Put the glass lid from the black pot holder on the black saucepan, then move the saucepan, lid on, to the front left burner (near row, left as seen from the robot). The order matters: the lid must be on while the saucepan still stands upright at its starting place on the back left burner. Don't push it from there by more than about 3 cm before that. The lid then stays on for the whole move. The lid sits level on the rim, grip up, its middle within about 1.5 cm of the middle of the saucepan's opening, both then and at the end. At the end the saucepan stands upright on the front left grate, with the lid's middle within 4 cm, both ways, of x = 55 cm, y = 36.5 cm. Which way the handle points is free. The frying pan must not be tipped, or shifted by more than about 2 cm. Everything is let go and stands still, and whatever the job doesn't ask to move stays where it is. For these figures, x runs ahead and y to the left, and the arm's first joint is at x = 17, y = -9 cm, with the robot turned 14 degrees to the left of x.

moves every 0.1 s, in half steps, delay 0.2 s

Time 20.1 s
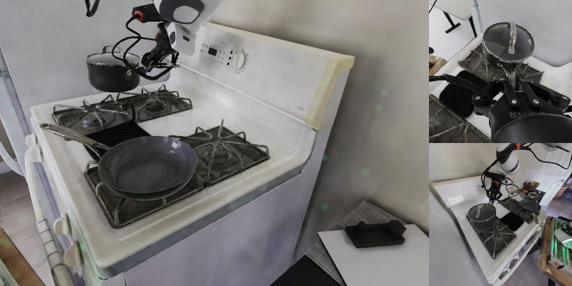C531 R444563464438572530539495592021e434472344

R445516403499504488490
R460522418501504488490
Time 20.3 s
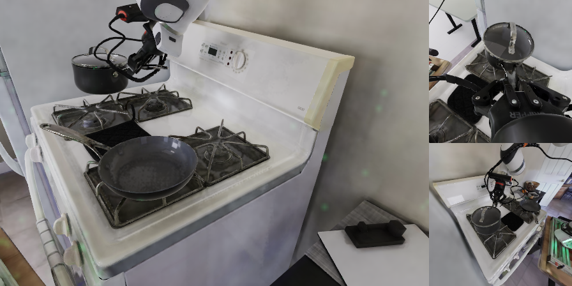C531 R436563457438572529538496592021e427466340

R482536439501504490490
R497548454503502492490
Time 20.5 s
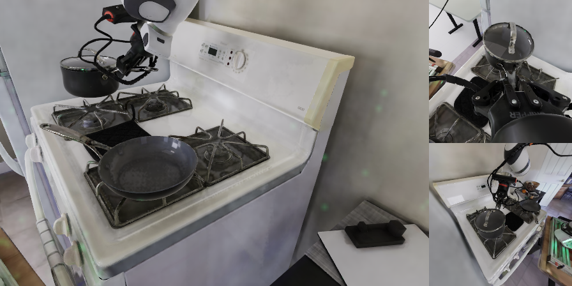C531 R431563453438573529539496592021e422463337

R508552467503502492490
R512548475504502494490
